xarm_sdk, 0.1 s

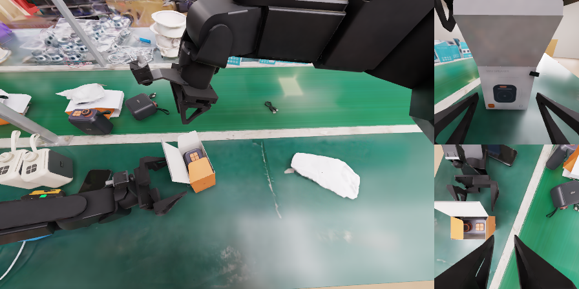R 446 101 176, -16 40 -90, 92 40 1, 34. L 332 131 63, 41 -91 0, -91 -41 1, 99. Base. Camera 220 25 425, 50 -1 -87, -1 -100 0
right.set_servo_cartesian([446.1, 101.2, 175.9, 179.4, -25.4, 113.7])
right.set_gripper_position(292)
left.set_servo_cartesian([332.4, 130.5, 63.3, 78.9, -89.6, 35.0])
left.set_gripper_position(844)
base.move(0.0, 0.0, 0.0)

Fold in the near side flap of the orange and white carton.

right.set_servo_cartesian([453.5, 104.4, 160.2, 179.1, -25.5, 112.6])
right.set_gripper_position(304)
left.set_servo_cartesian([332.5, 130.5, 63.4, 76.3, -89.6, 37.6])
left.set_gripper_position(850)
